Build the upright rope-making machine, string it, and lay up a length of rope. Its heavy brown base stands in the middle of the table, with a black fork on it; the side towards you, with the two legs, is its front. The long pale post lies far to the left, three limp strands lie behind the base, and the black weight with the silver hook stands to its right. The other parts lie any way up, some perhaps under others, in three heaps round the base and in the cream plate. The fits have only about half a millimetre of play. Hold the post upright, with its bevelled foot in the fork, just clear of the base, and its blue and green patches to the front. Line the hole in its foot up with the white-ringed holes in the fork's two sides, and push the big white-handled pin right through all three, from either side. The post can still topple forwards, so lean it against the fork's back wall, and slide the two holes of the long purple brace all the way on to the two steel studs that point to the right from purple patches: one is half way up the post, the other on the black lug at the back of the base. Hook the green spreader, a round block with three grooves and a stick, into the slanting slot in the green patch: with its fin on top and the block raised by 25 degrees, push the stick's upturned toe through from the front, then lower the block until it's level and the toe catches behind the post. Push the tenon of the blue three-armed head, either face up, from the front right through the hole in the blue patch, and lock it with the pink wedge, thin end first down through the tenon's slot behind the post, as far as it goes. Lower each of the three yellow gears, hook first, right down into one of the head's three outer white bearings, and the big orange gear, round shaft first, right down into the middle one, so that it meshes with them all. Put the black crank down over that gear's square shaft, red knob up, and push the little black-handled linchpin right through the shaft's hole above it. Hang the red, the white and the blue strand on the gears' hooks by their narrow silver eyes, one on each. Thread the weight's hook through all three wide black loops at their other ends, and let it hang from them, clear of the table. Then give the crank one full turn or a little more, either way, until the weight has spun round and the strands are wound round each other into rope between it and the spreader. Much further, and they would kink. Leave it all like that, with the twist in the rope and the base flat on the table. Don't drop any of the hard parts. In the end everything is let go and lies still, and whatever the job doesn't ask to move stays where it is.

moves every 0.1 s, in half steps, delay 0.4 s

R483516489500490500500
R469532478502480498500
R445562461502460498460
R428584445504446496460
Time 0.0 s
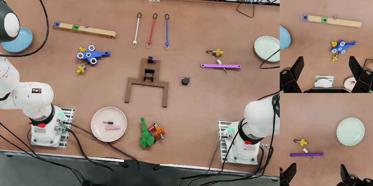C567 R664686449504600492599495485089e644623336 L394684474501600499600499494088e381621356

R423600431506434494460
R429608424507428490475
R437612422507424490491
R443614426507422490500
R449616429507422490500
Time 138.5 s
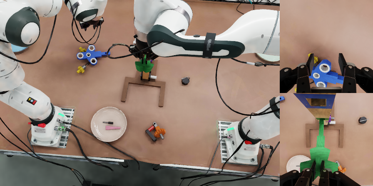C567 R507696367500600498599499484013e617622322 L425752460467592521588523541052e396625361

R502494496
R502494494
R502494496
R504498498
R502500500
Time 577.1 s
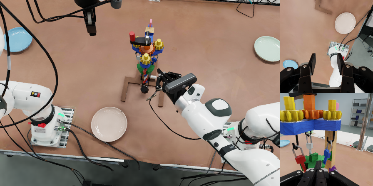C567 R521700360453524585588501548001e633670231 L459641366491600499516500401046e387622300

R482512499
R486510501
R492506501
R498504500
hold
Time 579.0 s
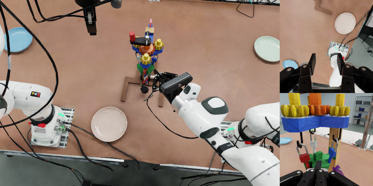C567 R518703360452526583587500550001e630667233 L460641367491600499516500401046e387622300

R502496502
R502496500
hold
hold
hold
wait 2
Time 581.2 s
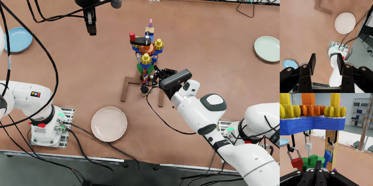C567 R518703365453524585588500548001e624668233 L460641366491600498516500401046e387622300

R476526502
R478524501
R478522501
R480522501
R480520501
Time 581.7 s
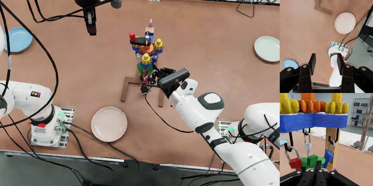C567 R516705367453525585588499548001e621669234 L460641366491600498516500401046e387622300

R480522501
R480524501
R482520501
R482514503
R482512503
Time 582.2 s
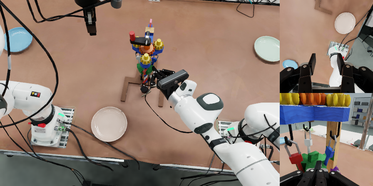C567 R516707367453525585587500549001e620670234 L460641366491600498516500401046e387622300

R482508503
R482506503
R482506503
R484506503
R488504503
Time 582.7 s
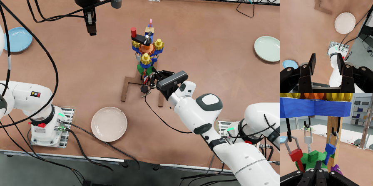C567 R516709366453526584587499549001e619670234 L460641366491600498516500401046e387622300

R492502501
hold
hold
R502502498
R504502498
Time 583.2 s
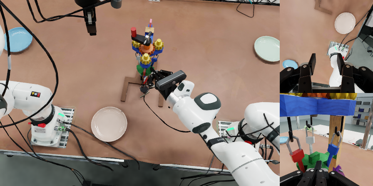C567 R514710367452525584587500550001e617671234 L460641366491600498516500401046e387622300

R504502498
R504502498
R504502498
R504502498
R504502498
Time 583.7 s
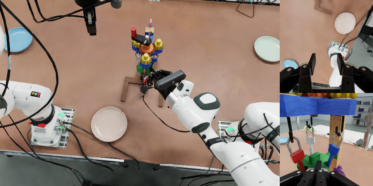C567 R513710367452525584587501550001e616671235 L460641366491600498516500401046e387622300

R504502498
R504502498
R504502498
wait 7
L523504509
L543506517
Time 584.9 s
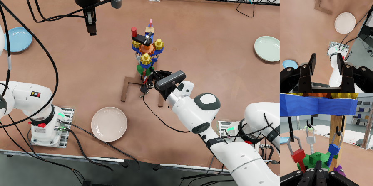C567 R514710367452525584587500550001e616671234 L460641366491600498516500401046e388622301

L572510527
L591510538
L585508543
L585506549
L586504555
L579502549
L585502549
L589500548
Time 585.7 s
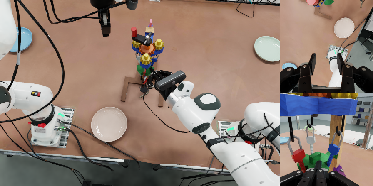C567 R514710367452525584587500550001e617671234 L473644368491600497517499401046e392620310

L581500545
L577510539
L570520536496502494500
L552536525
L537544514
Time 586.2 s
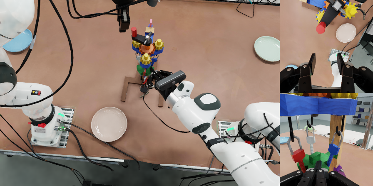C567 R514710367452525584587500550001e617671234 L486646375489599500517502402046e396619326

L521536509
L510534505506502500500
L504532502508502499500
L502532502508502499500
L498530502508502499500
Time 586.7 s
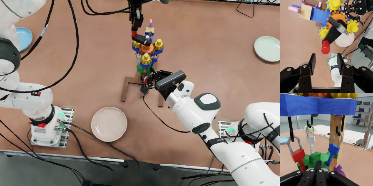C567 R514710367452525584587500550001e617671234 L494651379491599495518497402046e399620340

L492528505508502499500
L490526507508502499500
L491526509508504499500
L491524509508504499500
L493518508506504500500
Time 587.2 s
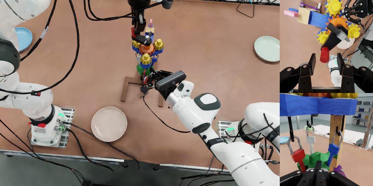C567 R514710367452525584587500550001e617671234 L496655378491599495518497402046e398620338

L493514508506504500500
L493510508506506500500
L495508508506506500500
L495506508506506500500
L495506508506506500500
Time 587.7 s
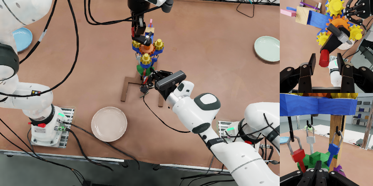C567 R514710367452525584587500550001e617671234 L496658378491599495519497402046e398619336

L494504506506504500500
L494502502
L496500500
hold
hold
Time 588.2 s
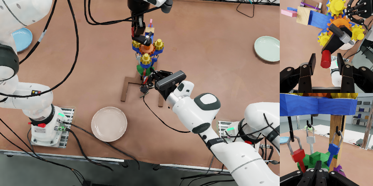C567 R514710367452525584587500550001e617671234 L496659379491600496518498402046e398619335

hold
hold
hold
hold
hold
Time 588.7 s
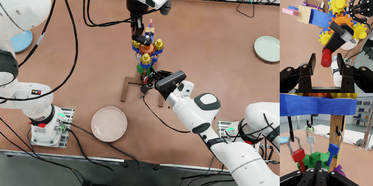C567 R514710367452525584587500550001e617671234 L495659379491600499517501401046e397619331

L504500498
hold
L504500498498502498460
L504500500498502498460
L502500500498500500460
L500500500498500500474
L500502500500500500480
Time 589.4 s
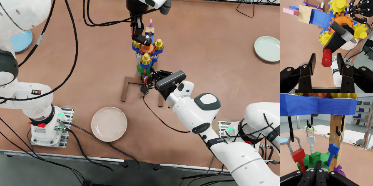C567 R514710367452525584587500550001e617671234 L495659379491600499517500401044e397619331

L500502500500500500480
L500502500500500500480
hold
hold
hold
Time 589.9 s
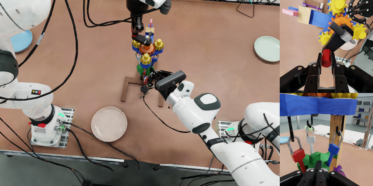C567 R514710367452525584587500550001e617671234 L495659379492600498517500401021e397619331

hold
L500502496
L497502492
L495502486
L493500478
L492500466
L489500457
L491500448
L493500448
L495500450
L495502460
L498502464
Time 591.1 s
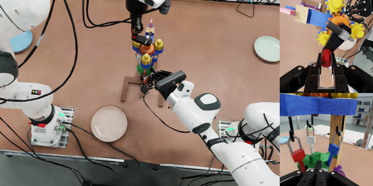C567 R514710367452525584587500550001e617671234 L495659377492600497517498401021e397619330

L500502466
L502502466
L502502464
L504502464
L504502466
